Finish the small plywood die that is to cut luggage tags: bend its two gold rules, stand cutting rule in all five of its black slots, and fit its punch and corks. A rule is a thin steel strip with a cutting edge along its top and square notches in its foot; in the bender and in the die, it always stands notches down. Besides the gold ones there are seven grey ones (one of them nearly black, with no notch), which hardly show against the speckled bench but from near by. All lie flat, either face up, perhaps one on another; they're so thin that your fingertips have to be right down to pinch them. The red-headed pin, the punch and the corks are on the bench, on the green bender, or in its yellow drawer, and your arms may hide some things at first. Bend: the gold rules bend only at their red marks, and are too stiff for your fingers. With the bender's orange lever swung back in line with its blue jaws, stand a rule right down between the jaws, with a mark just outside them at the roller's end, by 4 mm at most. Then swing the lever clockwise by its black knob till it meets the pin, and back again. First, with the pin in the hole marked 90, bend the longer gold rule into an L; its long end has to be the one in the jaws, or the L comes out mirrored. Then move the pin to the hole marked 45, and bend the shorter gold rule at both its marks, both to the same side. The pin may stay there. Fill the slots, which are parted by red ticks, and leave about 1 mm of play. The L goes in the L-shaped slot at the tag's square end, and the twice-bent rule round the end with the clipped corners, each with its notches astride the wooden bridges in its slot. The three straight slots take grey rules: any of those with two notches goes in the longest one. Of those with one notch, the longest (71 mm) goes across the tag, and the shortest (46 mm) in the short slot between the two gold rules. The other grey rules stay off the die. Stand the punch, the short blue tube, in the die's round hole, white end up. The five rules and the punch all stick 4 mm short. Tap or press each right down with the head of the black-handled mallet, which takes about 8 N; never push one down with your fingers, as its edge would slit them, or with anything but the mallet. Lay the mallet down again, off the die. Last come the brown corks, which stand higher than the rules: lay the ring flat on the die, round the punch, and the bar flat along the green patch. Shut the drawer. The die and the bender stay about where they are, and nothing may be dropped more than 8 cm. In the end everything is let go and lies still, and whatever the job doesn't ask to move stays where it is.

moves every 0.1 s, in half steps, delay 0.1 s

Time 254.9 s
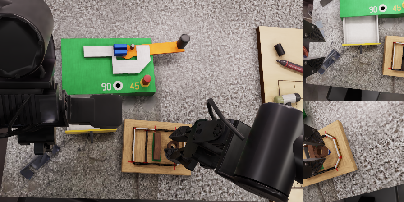C572 R547704279477597509461499408026e617604237 L480686282500600501504501400030e415593301

R497504499
R497506499
R497508499
R498506501
R497504499
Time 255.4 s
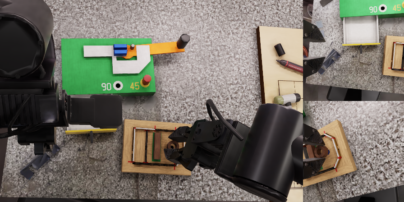C572 R547705279477597509461500408026e617604237 L480686282500600501504501400030e415593301

hold
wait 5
R497502499
R497504499
R499506498
